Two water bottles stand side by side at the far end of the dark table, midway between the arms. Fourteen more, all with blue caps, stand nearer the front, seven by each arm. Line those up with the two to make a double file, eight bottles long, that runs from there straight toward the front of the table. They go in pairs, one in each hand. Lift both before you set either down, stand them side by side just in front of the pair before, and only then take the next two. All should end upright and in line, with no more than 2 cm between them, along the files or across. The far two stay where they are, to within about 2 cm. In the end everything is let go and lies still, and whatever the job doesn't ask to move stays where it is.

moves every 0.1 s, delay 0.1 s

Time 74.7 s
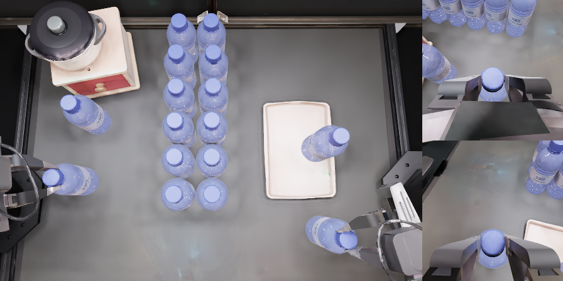C579 R557633235433572483525500403028 L432635265564576513480500598028

R484457500500503503490 L514455494500504497490
R474463500500503504490 L523463485500508497490
R467473499499503503490 L531472478501512497490
R472481499499503503490 L527480481501511497490
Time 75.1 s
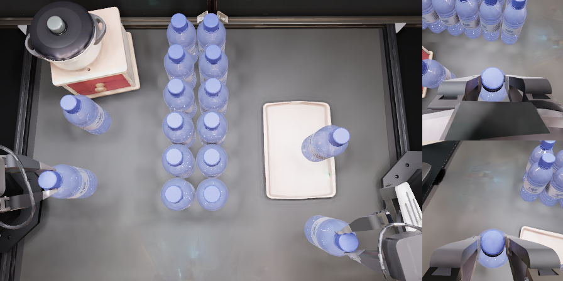C579 R550625235433573485522500402028 L438626261564577508488500599028

R468484500499504504490 L529484482500509496490
R462486500499504504490 L533486481500508496490
R456486501499504504490 L539486476500510495490
R467486501498503504490 L528486482499508495490
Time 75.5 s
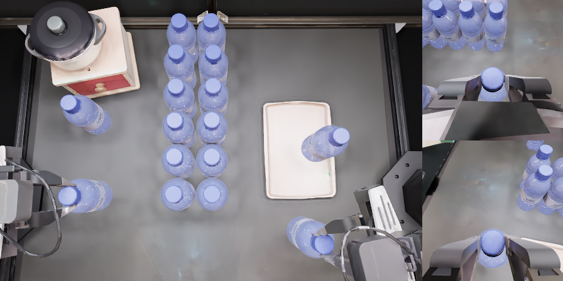C579 R539625235433574489518501402028 L448626254563577501499499600028

R467485501498503505490 L529485483499506495490
R462485500499503505490 L533485481499506495490
R456485500499504505490 L539485476500507495490
R467484501499503505490 L529484483499505495490
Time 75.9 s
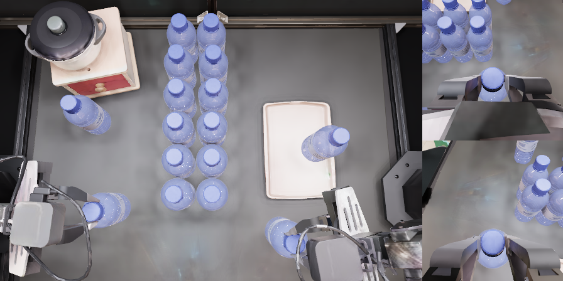C579 R528625235433574491515501401028 L457626247563577496507500600028

R467484502499503505490 L530483484499504495490
R460484503499503505490 L535483484499503495490
R455483504499504505490 L540483481499504495490
R454484505499504505490 L544483484499503494490
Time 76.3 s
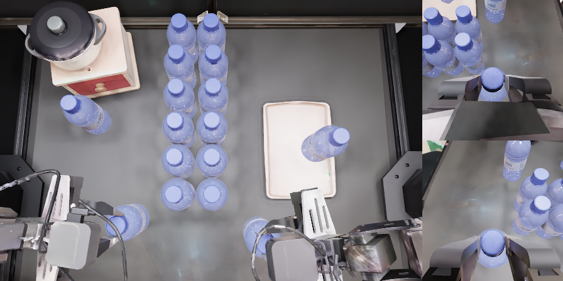C579 R517626235433574493512501401028 L467627242562578493511500599028

R454485506499504505490 L546483489499501494490
R465485506499504506490 L536482493499500494490
R472494506499503506490 L529491497499499494490
R477500505499502506490 L525499500499499494490
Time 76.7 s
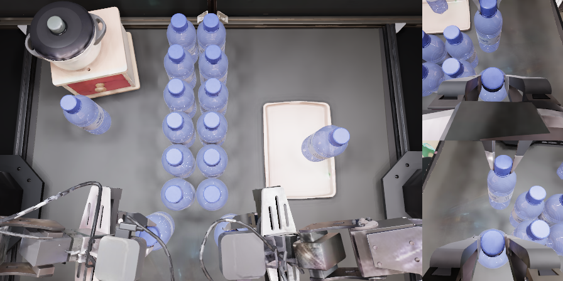C579 R506628237433574496508501400028 L479629239562578493512499599028

R482498504499501505490 L520496501499499494490
R488496503499500506490 L514496502499500494490
R491496502499499506490 L510497503499500494490
R494498501499498505490 L507500502499501495490
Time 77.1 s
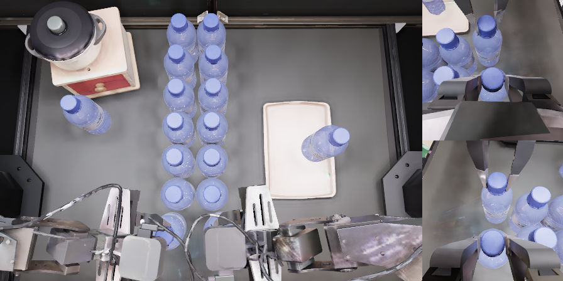C579 R502633238432573495508501400028 L483634239563577493512500599028

R496499502499499504490 L504501503499501496490
R497496502499500504490 L503496503499501496490
R498498502 L502498503499500497490
R500501502500499501490 L500500503
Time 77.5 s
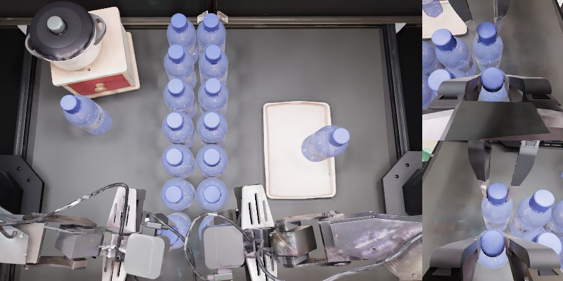C579 R500634238430571494509500400028 L484636239565575491514500599028

R501504502 L500502503500500498490
R502505502 L499505503
R502508503 L498507503500501500490
R502506503 L497506504
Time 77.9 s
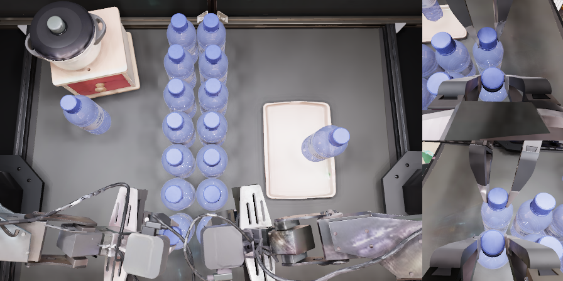C579 R499634237428569493510500401028 L486636238567573490515500599028

R504507503 L496506504
R505507503 L495506504
R505506503 L495506504
R505506503 L495506504
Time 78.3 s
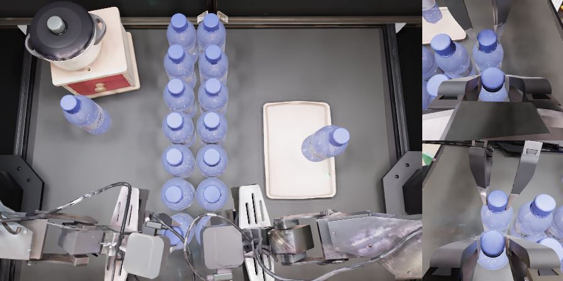C579 R499634237428569493510500401028 L486636238568573489516500599028

R505507503 L495506504
R505506504 L495506503
R505506503 L495506504
R505503503500500498529 L495503503500499502529
R505499503500500498529 L495499503500499502529
R507490503500500499524 L493491504500499502524
R505476502500500502505 L492479504500499500505
R509461505500501503500 L491461506499498497500
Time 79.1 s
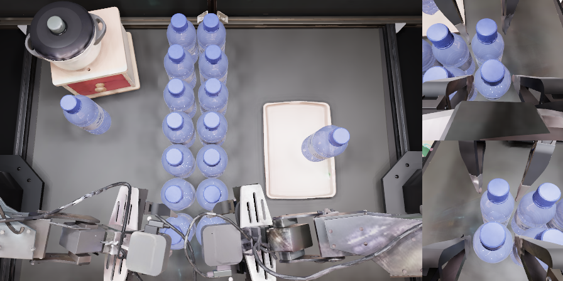C579 R502637238432573493510500401055 L483638239563577490515500599055

R512450506500501504500 L489449508499498495500
R517450509499503504500 L484450514499496494500
R522456513499504504500 L479456521499494494500
R527466518499505504500 L475468528499491495500
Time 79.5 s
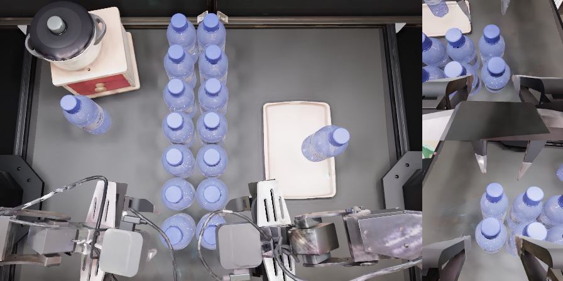C579 R508625240431572494508500400055 L477626243565575492512500599055

R531478521500505504500 L472480533500489496500
R529486519500505503500 L474488530500490497500
R529489520500506503500 L473491530500490497500
R532490521500507502500 L471492531500488497500
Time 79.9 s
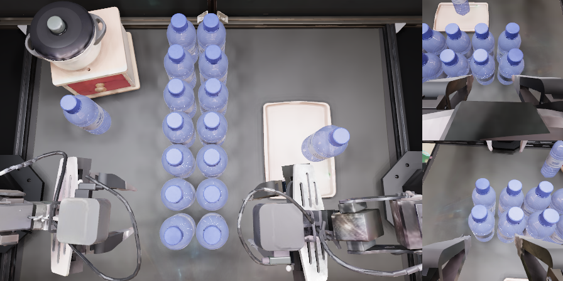C579 R518621246430571498503501400055 L468622253567574500500500600055

R534490523500507502500 L470493533500487497500
R535492524500508502500 L470494533500486497500
R535493524500509502500 L469494534500486497500
R534494523500509502500 L470494533500486498500
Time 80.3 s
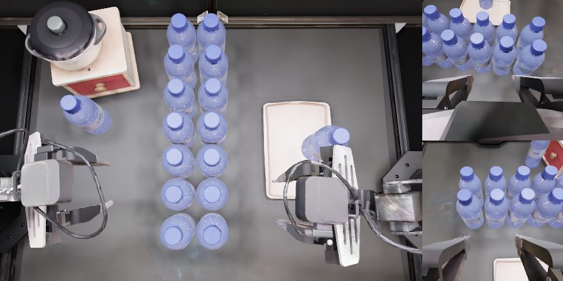C579 R530620253430571505494501400055 L458621264568573511484500599055

R535494523500509502500 L471494532501485498500
R536495524500510501500 L471495531501484498500
R535496523500510501500 L473496528501485498500
R535497523500511501500 L474496527501485498500
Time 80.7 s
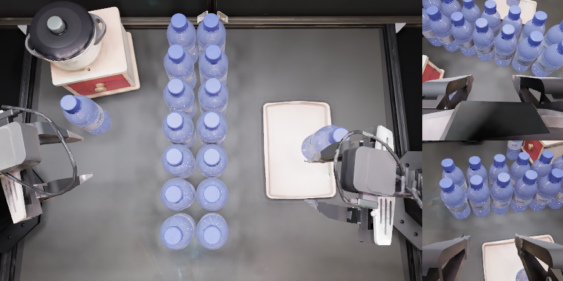C579 R542619261430570513483501401055 L449621274566572523467500594055

R536497524500512501500 L474496527501485498500
R534497523500512501500 L475496525501486498500
R534498523500513501500 L474497528501484498500
R533499522500514501500 L474497528501483498500
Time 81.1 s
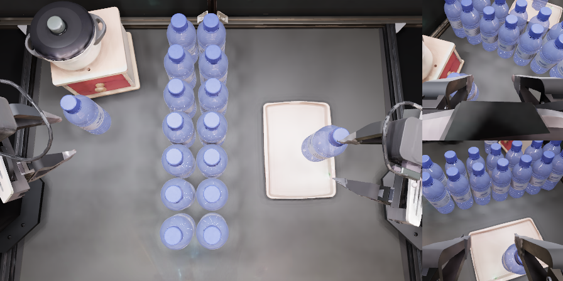C579 R554618268432570522469500405055 L441621283561571534451500587055

R526500518500511500500 L478498523501486499500
R518504515500508500500 L484501520501489499500
R512507513500506500500 L488505519500491499500
R509508512500505500500 L491505518500492499500
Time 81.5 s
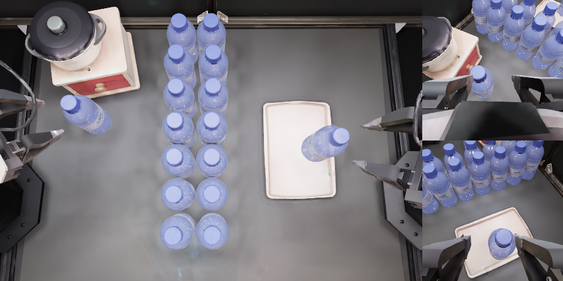C579 R561620274435570530458500409056 L435622291556571543439500579055

R506506509500504501500 L493504514500495499500
R502505506 L497505509
R499506504 L500506507
R497505504 L501506506
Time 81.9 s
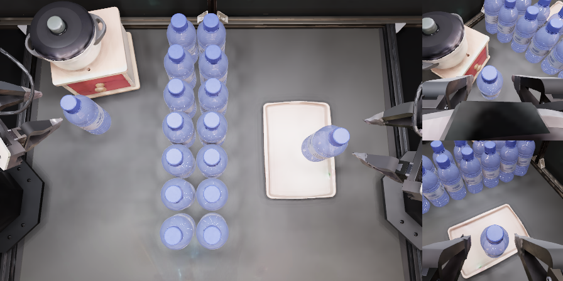C579 R562622276435569532455500411056 L434624294555570545436501577055

R497506504 L501506506
R497507504 L501506506
R498507504 L502505506
R499505503 L501503504
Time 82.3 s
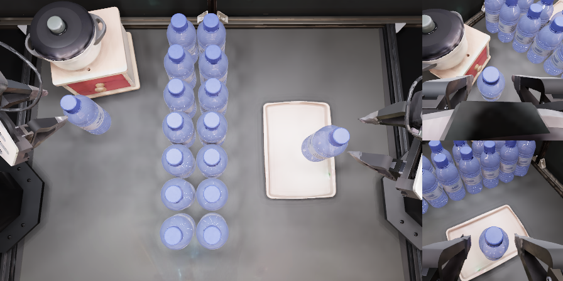C579 R561624277435569532455500410056 L435627296555571545436501577055

R499502502 L500501502
hold
L498499501
L498498501
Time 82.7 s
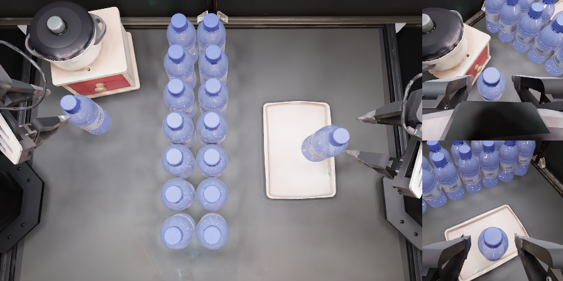C579 R561625277435569532455500411056 L435627296555571545436501577055

L499498501
L499498501
L498498502
L498498502
L499498501
L499498501
L499498501
L499498501
L499498501
L499498501
L499498501
L499498501
L499498501
hold
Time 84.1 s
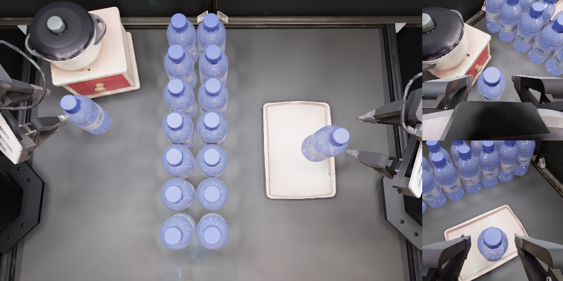C579 R561625277435569532455500411056 L435627297554571545436501577055

hold
hold
R497507501 L502505502
R495512502500499500500 L504511504
R494515503 L505515504
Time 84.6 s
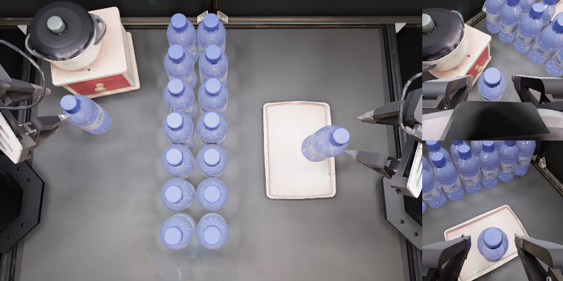C579 R560627278435569532456500410056 L435628297555570546436501577055

R495512503 L504515504500501501500
R497508502 L503510502
R497507501500499500500 L502508502
R497507501 L502508502
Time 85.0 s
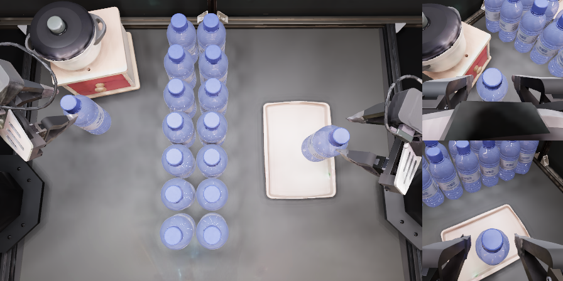C579 R559630279435569531456500410056 L437632298556570545436500577055

R497508501 L502509503
R496508501 L503509503
R496507501 L503510502
R498505501 L501507501
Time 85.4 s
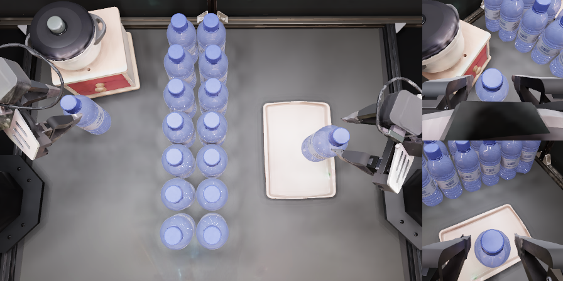C579 R557633279435569531457500410056 L438634299555570545437500577055

R499502500 L500504500
L500502500
hold
hold
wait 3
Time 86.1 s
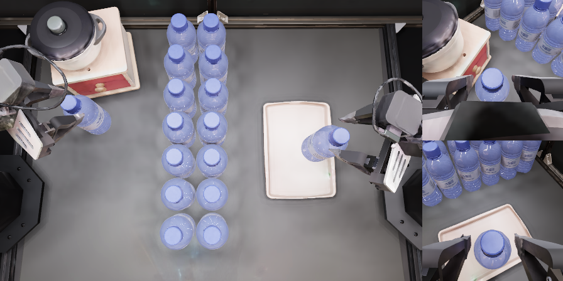C579 R557633279435569531457500410056 L438635299555570545437500577055

hold
R500500500500499500460 L500501500500501500460
R500500500500499500460 L500500500500501500460
R500500500500500500460 L500500500500500500460
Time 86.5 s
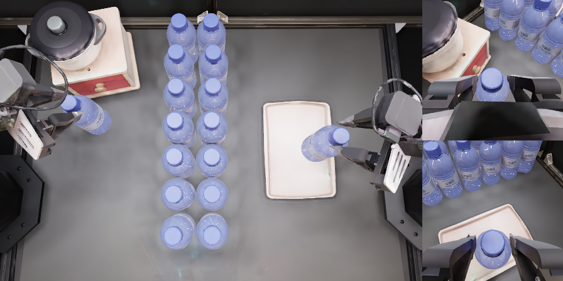C579 R557634279435569531458500409028 L438635299556570545437500578029

R500500500500500500473 L499501500500500500472
R500500500500500500473 L499501500500501501472
R500500500500500500473 L500500500500501500472
R498491501 L501489501
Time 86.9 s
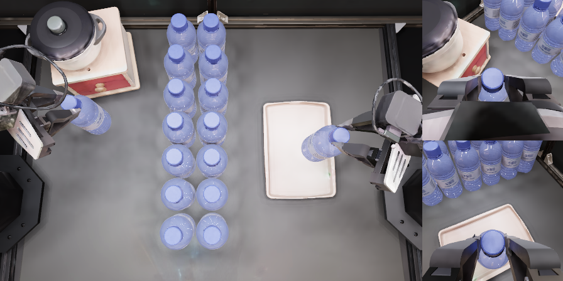C579 R557634279435569531457500410028 L438635299556570545437501578028

R496481501 L503478501
R494468499 L505466497500502500490
R492457497501498502490 L508456492502504498490
R488459489501494503490 L512461478503510497490
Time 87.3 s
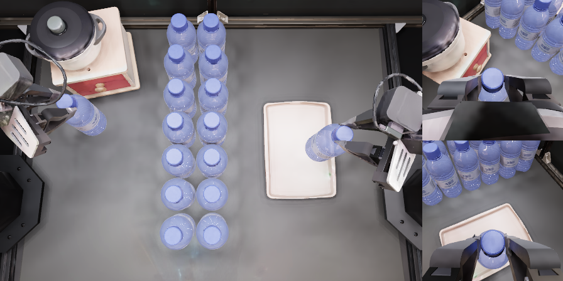C579 R557628279437572530457500410028 L438630298554573543438500578028

R485466482501491503490 L514471467502514497490
R487475484501492503490 L513479474502512497490
R483482479501490503490 L514483473502513497490
R478486474501488503490 L515485469502514496490
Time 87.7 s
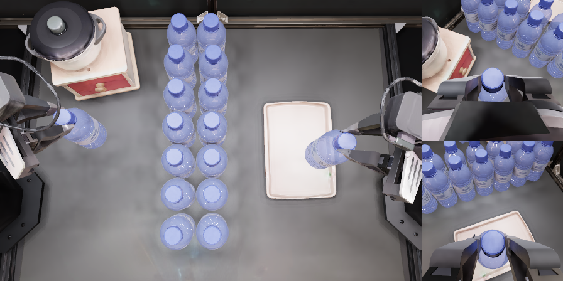C579 R554622273435572524466501406028 L441625288559573535449500586028

R478487474501488503490 L515486470501514496490
R476487472500488504490 L515488469501514497490
R474487470500488504490 L514489468501515497490
R474487470500488504490 L515490468501515497490
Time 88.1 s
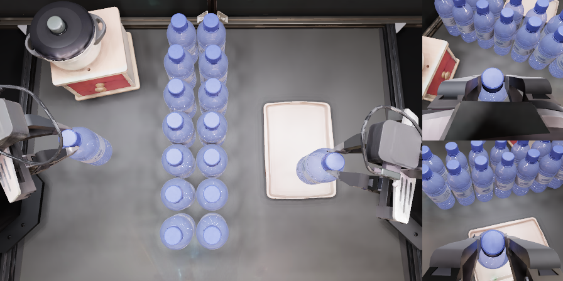C579 R547622264432572514480501402028 L445625277565572524465500594028

R472486468500487504490 L515490467501515497490
R471486467500488505490 L515490466501515497490
R473486468500489505490 L516490466500515497490
R473485467500489505490 L517489465500515497490
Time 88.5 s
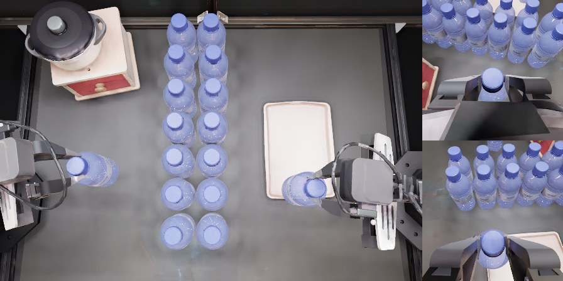C579 R539623253431572504495501400028 L449625265568572512482500598028

R472486466500489504490 L518488464500515497490
R473486468499490504490 L517488464500515496490
R473485467499491505490 L518487462500515496490
R472484467499491505490 L519487460500515496490
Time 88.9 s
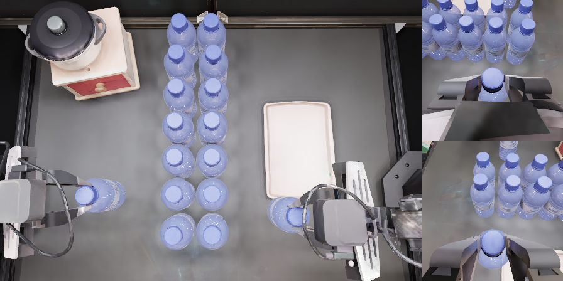C579 R531623243432573496506500400028 L453625253569573501499500600028

R473484466499491505490 L519487460500515496490
R474484466499492505490 L518486459499515496490
R473483466499493505490 L519486458499514496490
R473483466499493505490 L519487457499514496490
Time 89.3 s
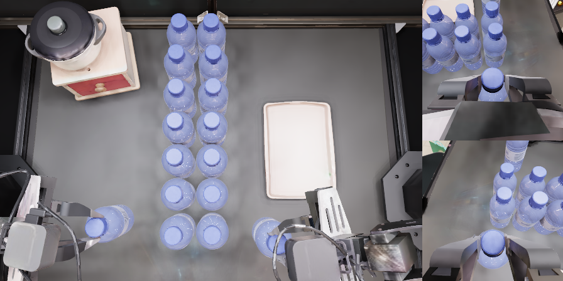C579 R523624232432573490515501401028 L458626240568573489516500599028

R481483476499495505490 L514486469499510496490
R478483476498495505490 L517486471499508496490
R473482474498496505490 L521485468499508496490
R476482476498496505490 L519485470498508496490
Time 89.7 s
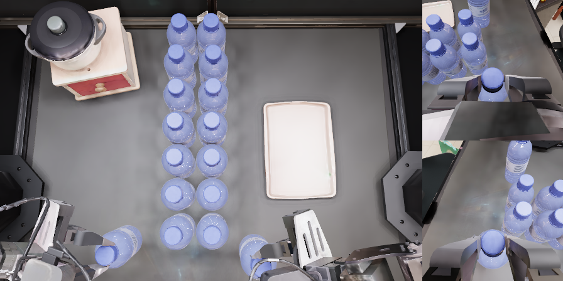C579 R516624225433573487520501402028 L462626230566573482526499596028

R474481480498497505490 L525485474498505496490
R470481486498499505490 L534484478498502496490
R477481490499499505490 L527484483499502495490
R478486496499501505490 L530485490498500495490
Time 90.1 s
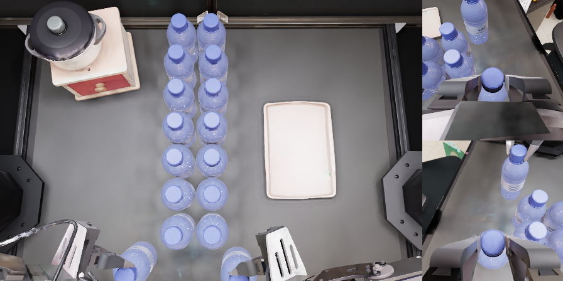C579 R508624220433573485522500402028 L470626223565574480530500595028

R476491502499502505490 L537486495498498495490
R480489501498502505490 L531484497498498495490
R484496503498501505490 L526493502499497495490
R487502503498501505490 L522501503499498495490
